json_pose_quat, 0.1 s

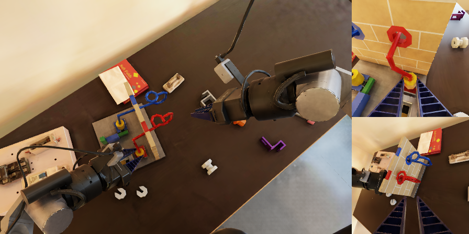R 393 -162 201, 44 67 -60, 41 -74 -54, 21. L 388 18 56, 26 -83 -49, -96 -29 0, 24. Camera 191 -20 810, 32 -14 -94, -39 -92 0
{"right": {"position": [0.393, -0.162, 0.201], "rotation": [0.341, -0.886, -0.117, -0.292], "gripper": 0.021}, "left": {"position": [0.388, 0.018, 0.056], "rotation": [0.298, 0.695, -0.514, 0.406], "gripper": 0.024}}

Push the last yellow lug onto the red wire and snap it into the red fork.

{"right": {"position": [0.392, -0.162, 0.201], "gripper": 0.022}, "left": {"position": [0.392, 0.020, 0.056], "rotation": [0.296, 0.696, -0.514, 0.406], "gripper": 0.000}}
